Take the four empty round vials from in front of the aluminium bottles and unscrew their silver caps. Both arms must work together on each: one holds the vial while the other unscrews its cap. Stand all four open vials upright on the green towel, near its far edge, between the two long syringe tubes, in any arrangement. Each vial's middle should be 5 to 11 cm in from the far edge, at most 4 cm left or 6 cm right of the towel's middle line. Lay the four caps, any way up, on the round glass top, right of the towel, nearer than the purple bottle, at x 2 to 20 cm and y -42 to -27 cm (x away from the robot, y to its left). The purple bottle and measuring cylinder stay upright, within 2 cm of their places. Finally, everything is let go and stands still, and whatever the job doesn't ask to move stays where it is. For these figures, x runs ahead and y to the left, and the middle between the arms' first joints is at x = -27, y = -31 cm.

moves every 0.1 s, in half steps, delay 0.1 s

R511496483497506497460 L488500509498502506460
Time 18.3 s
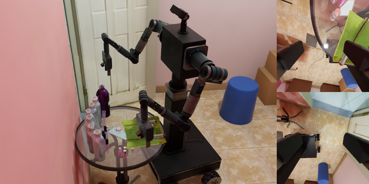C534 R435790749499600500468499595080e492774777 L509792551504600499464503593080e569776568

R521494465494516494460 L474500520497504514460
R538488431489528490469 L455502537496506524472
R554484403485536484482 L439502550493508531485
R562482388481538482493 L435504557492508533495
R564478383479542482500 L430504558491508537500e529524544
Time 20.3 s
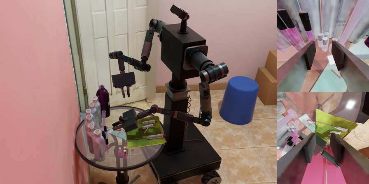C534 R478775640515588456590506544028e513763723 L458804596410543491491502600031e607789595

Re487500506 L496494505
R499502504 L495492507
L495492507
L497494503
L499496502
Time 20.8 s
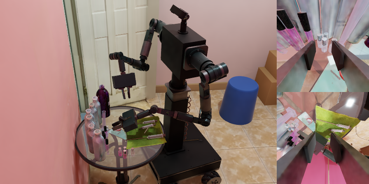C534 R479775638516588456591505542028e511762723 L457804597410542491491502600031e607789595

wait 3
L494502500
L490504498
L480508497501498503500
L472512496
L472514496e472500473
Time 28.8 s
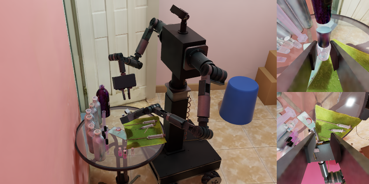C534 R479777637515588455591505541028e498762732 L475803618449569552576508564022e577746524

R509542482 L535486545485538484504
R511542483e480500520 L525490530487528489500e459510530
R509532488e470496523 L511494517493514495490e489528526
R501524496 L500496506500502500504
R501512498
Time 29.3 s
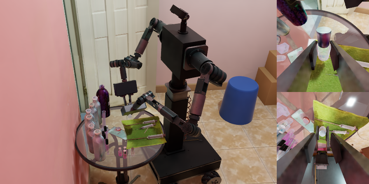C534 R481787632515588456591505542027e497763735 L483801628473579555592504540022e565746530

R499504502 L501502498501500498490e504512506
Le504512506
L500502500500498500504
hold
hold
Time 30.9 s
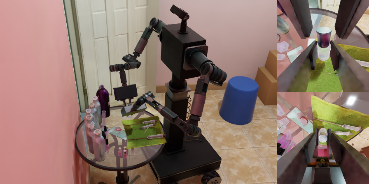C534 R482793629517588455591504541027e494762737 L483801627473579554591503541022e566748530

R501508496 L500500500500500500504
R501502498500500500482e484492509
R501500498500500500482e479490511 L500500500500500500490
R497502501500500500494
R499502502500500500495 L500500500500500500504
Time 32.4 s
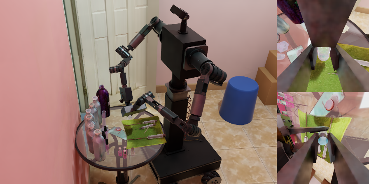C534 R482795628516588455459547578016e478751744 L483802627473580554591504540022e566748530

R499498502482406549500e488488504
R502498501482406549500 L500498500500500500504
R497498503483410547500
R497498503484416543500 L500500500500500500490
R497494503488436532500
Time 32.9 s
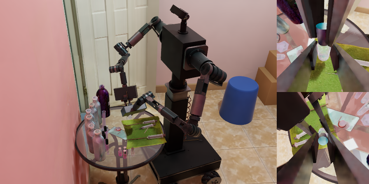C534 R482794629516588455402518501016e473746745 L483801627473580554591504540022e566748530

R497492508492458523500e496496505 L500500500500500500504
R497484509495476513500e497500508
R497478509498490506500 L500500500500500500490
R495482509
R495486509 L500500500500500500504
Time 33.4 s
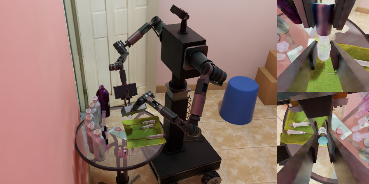C534 R481790630515588455404502472016e471744747 L483801627473580554591504541022e566748530

R499492504
L500500500500500500490
hold
L500500500500500500504
R498504506505512498500 L503502497506500502500
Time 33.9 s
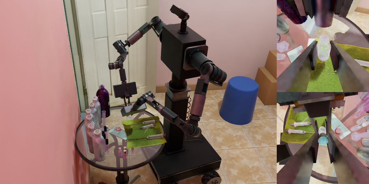C534 R481789631515588455404502471016e471743747 L483801627473580554591504541022e568749530

R496508511510524495500 L507506492513500505490
R497512520520544492500 L514512484523500508490e577546498
R495516530527564489500 L520516475530498511504e598554499
R495516530530570487500 L526522475536498511500
R497518533533574486500 L527524472538498512490
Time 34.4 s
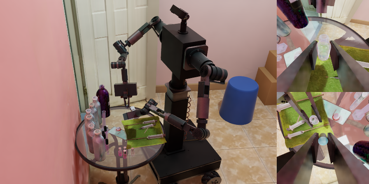C534 R479792637506594467402511514016e472743745 L486803625467563570591503540022e582756529

R497524531530574487500e529510462 L522528470533496510490
R497532531529572489500e532514465 L518530475529498508504
R503558533526570492500 L512534485517498506500
R503578533523566496500 L505540493508498503500
R505584527518550498500 L504534499
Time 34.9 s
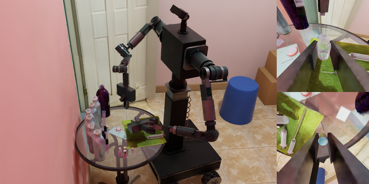C534 R477803647500600493438506578016e478745737 L491810619462541583591501542022e597762531

R505582521513536500500 L500528500
R506562513506518500500 L500520500
R505542504 L500514500
R501522503 L500508500
R502510501 L500504500
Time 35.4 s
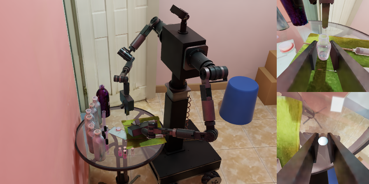C534 R478820651500600500457500590016e483751736 L491816619461540583591501542022e598765534

R500504500500502500514 L500502500500500500514
R500502500500502500511 L499500502500500500510
Le504506508
Le504506508
hold
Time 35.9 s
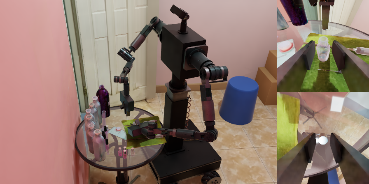C534 R478821651500600501457499590027e483751736 L491816619461540583591501542033e598765535

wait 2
R500490500 L503492492
R500480500 L507484486
R498464499500502500500 L507470475
R499450497498504499500 L505456463
R498448493496520494500 L482454462500492500500
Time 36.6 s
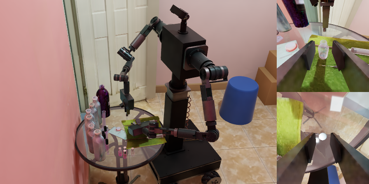C534 R478815651500600501458499591027e483750736 L492811615462540583591500542033e600763533

R500450489495534490500 L462458465500486500500
R499452485493544485500 L451474478500470500500
R500454483492554482500 L442488485498454499500
R500456483492556482500 L453500496498448499500e528514510
R500456481492554482500 L456506499500444500500e561590596
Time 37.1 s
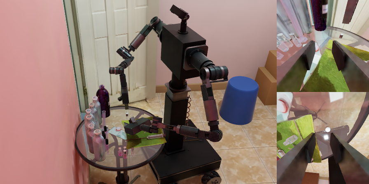C534 R478802647511599492498508600027e482750736 L479804607439541568575501567033e603762533

R500456483492556482500 L452504502504438499500
R500456483492556482500 L444504497504426499500e571656785
R500456483492554482500 L440508489504420499500e546620836
R500456483492556482500 L443514488505420498500e512564853
R500456483492556482500 L448520496507426498500e481502829
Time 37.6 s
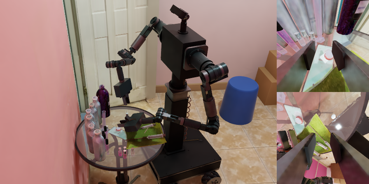C534 R479789642520595475552512584027e485754736 L466806606412541526530504595033e613785578

R500458483492554482500e511514506 L452522508506438500500
R502458484491552484500e508512507 L457524508504454499500
R499460485493550485500 L463528503503468497500e461500503
R500472489496536488500 L474522501501486498500e472510471
R500482494496522492500 L484510498
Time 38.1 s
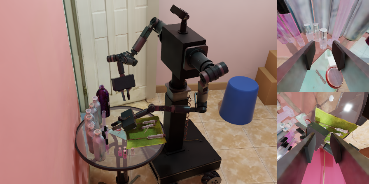C534 R479778638518589459588505548027e488758737 L454812606410541485483500599032e606784623

R501490496497510497500 L493506495
Re492496505 L499502497
Re489496507
hold
hold
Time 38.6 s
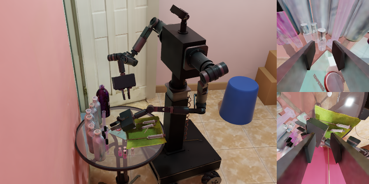C534 R479776638517588456591503541027e489759738 L453813606410541485484500599032e604785621

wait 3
L495504496
L491506495500498500500
L486508493
L481514493e482512451
L479514493e480516437
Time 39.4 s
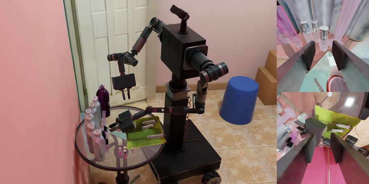C534 R479776638517588456591503541027e489759738 L451815605411542484482500598032e601785620

L479512493
L481510495
L480510497e478506460
L486508497e481508446
L491502497
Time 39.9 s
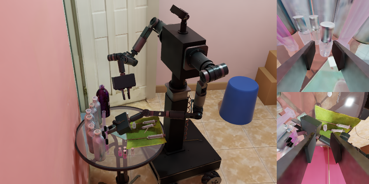C534 R479776638517588456591503541027e489759738 L445819603411542483482500598032e596787609

L496500501498500499483
L497500501500498500483e492504459
L499500502500500500493e494504457
L499498497497502501493
L500500500500500500493
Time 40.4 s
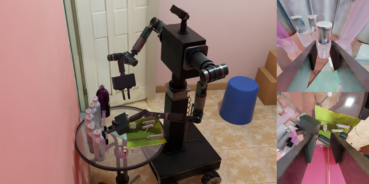C534 R479776638517588456591503541027e489759738 L444819603410541483482501598023e594788601

hold
hold
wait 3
L504492499
L510484502
L519472505500506500490e511504451
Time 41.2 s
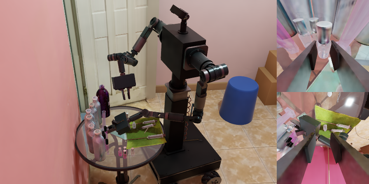C534 R479776638517588456591503541027e489759738 L445817603411541483481501598023e595788599

Re484492509 L529462508498510499490e517504430
Re479490511 L533462514494528498490
R495502502 L537464522494542498490
L541466517491550497490
L542470519489556494490
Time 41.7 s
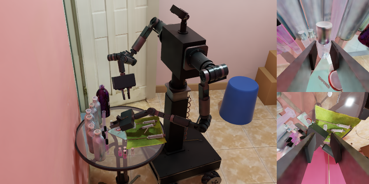C534 R479776638517588456591504541027e487758739 L454809608410544505506503600023e598785574

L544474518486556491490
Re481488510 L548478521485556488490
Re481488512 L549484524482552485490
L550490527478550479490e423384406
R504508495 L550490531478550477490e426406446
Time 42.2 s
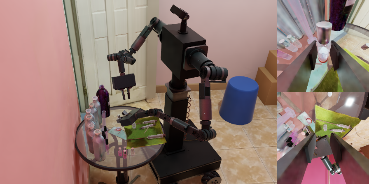C534 R479776638517588456591504541027e485757740 L467804616430558542557509582019e585760532

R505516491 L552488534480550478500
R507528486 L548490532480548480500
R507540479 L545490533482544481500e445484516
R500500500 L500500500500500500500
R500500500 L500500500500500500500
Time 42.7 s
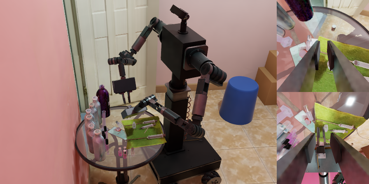C534 R480782635517588456591503541027e486758740 L480802624462576553585507552013e569745527

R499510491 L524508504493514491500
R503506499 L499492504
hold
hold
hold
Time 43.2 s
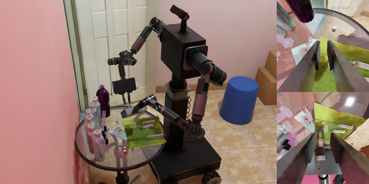C534 R480783634517588456591503541027e486758740 L481802624465577553587506549013e569745527

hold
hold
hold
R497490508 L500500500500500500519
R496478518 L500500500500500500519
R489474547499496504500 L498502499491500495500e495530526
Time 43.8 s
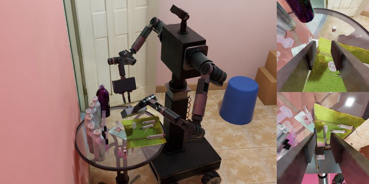C534 R480781636517588456591503541027e485758742 L481802624465577553587506549030e568745528

R482472574498492506500 L494502500484500490500e479538539
R476490602497488508500 L485500507476498483500
R476506619497484509500 L482504502465498474500
R475512621498484510500 L475498504458498474500e398500595
R477512617498484510500 L475498504455498473500e400506617
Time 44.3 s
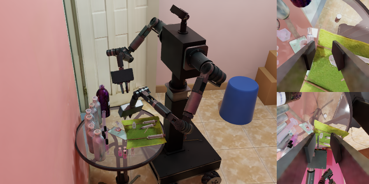C534 R475777660516588455585510551027e480761759 L479805622480593530587503549032e554747540

R482510585500490506500e507520569 L476498513460498470500
R487508555501494504500e510514542 L474498508457498472500
R497502525 L471506504460496475500e434484625
R497502508 L471514504465494479500e456498629
L476524508473494480500
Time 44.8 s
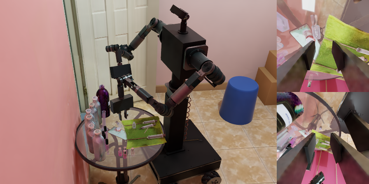C534 R472779676516589456580514558027e480764774 L473807621506599490585500553032e531743571

L473528505476494483500
L476520502481494489500e482482596
L482514502486496491500e493490585
L495510509496496494500
L500500506
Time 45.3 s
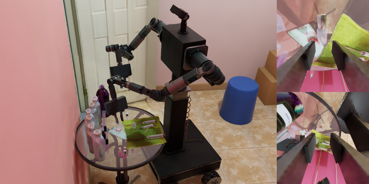C534 R472779676516589456580514558027e480764774 L467813622520594473582499557032e524738596

hold
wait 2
L498504499
L496508501
L494516500
L494522500499498502500e496490511
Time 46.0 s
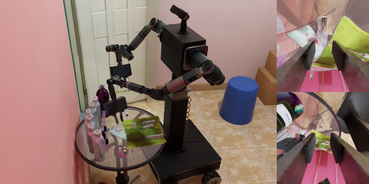C534 R472779676516589456580514558027e480764774 L467814622520594473582499558032e524737597

L496524501
L497524497
L499522496
L501518498e495490502
L501510498
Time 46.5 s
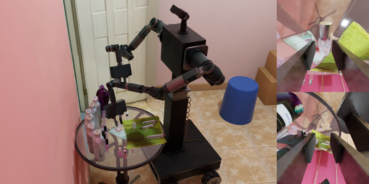C534 R472779676516589456580514558027e480764774 L466821622520594473581500558032e523735599

L499504497
L500502500500500500483
L500500500500500500483
L499500502500500500493
L500500500500500500493
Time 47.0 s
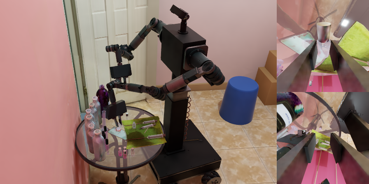C534 R472779676516589456580514558027e480764774 L466822621520594473581500558022e523735599

L500500500501500498493
hold
hold
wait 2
L502492501502500501490
L502482501503500503490
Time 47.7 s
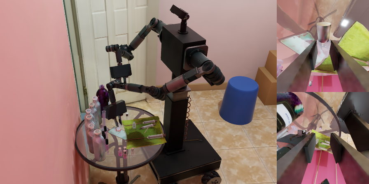C534 R472779676516589456580514558027e480764774 L466821622520594473581500558022e524736597

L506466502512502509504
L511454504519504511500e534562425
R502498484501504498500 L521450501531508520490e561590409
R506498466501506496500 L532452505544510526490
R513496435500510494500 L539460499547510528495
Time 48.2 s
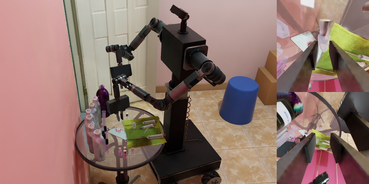C534 R472779674516589456581513557027e481764772 L469809624505600492585500553018e532748581

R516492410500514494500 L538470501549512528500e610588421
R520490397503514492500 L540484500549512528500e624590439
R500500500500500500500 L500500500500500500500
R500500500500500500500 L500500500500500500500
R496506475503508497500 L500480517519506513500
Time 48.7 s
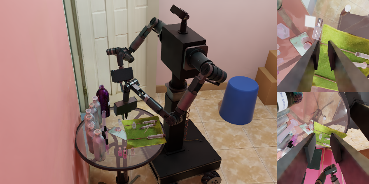C534 R474778660516588456586510550027e482763760 L474804624488597521588500547016e549762565

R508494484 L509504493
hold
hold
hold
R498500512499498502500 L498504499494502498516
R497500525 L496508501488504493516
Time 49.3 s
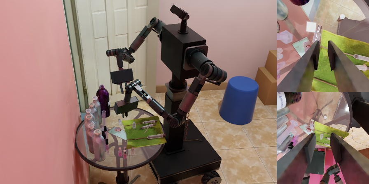C534 R475778658516588456587509549027e482763758 L475803625486596525589501546022e551763564

R491502548499494504500 L490514505475508487500
R488502564498490506500 L483518507464510483500e435466572
R486504569500490506500 L480518510459510483500e436464589
R487504570499490504500 L482520515460512481500
R490504552499492504500 L479524511461512484500
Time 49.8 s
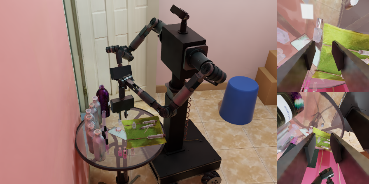C534 R472778672516588456582513555027e481764769 L472809625502600496592500539032e538755579

R491504535 L477522511464510487500
R496500516 L484520509472508490500e476470589
R499500504 L487514508479506493500e487476576
L497508509491502495500
hold
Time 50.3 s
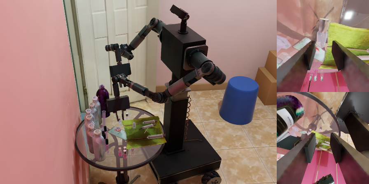C534 R471778679515588456581514557027e480764776 L468814627511595469595499532032e528745599

hold
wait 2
L498506499
L496510499500502500500
L496520499
L496528499498502499500
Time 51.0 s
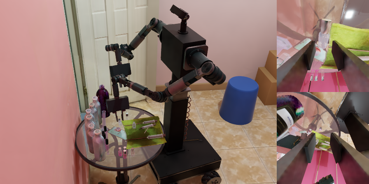C534 R471778679515588456581514557027e480764776 L467816627511594469595500531032e528744600

L499526497
L499520497
L500514500
L500506500
L501502498500500500481
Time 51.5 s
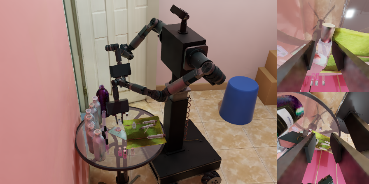C534 R471778679515588456581514557027e480764776 L466821627511594468595499530032e526742600

L501502498500500500481
L500502500500500500491
L500500500500500500492
L500500500500500500492
hold
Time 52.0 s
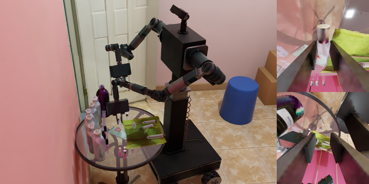C534 R471778679515588456581514557027e480764776 L466821627511594468595500530022e526742600

hold
hold
L500494500502500501490
L500488500504500501490
L504476499511500504490
L507464498517500506490e528548463
